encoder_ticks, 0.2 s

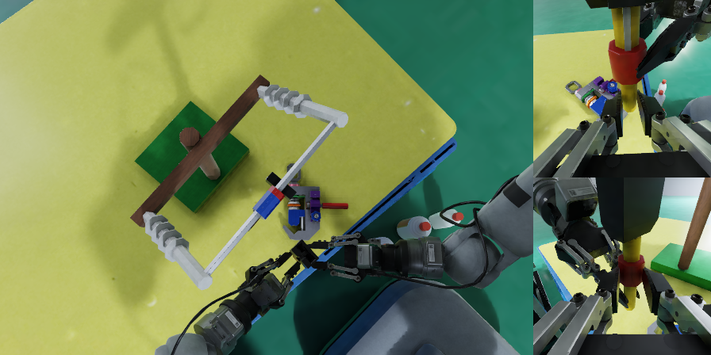R joints -158 -48 69 121 61 35 45, 417 40 179, 68 69 -24, 71 -71 -3, 27. L joints 11 -34 46 -92 -45 -1 51, 420 46 133, 0 -87 -50, -100 0 0, 16. Camera 463 91 957, 14 -13 -98, -67 -74 0
248,1501,2829,3425,2743,2442,2557,27,2172,1665,2566,1005,1536,2033,2631,16

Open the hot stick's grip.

265,1510,2829,3442,2752,2434,2553,0,2171,1665,2566,1005,1538,2034,2631,0
